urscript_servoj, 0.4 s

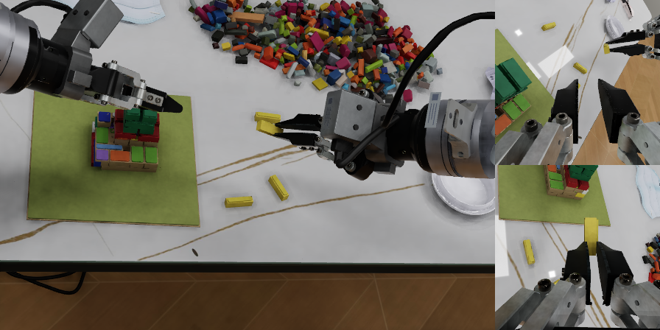R joints 86 27 -141 89 60 20 -38, 561 -328 104, 51 60 -62, 85 -25 46, 10. L joints -26 -70 57 -75 -125 40 0, 570 -196 135, 10 -86 -50, -62 -45 64, 20. Camera -15 -13 854, 55 -28 -78, -16 -96 23
servoj([1.5063, 0.4658, -2.4602, 1.5502, 1.0400, 0.3561, -0.6621]) # right
rq_move(230) # right
servoj([-0.4521, -1.2223, 0.9962, -1.3060, -2.1773, 0.7067, -0.0021]) # left
rq_move(203) # left

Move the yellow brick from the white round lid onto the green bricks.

servoj([1.2302, 0.5389, -2.2001, 1.4024, 0.8670, 0.7193, -0.6937]) # right
rq_move(254) # right
servoj([-0.5028, -1.2239, 1.0820, -1.3795, -2.5063, 0.5679, -0.2077]) # left
rq_move(204) # left
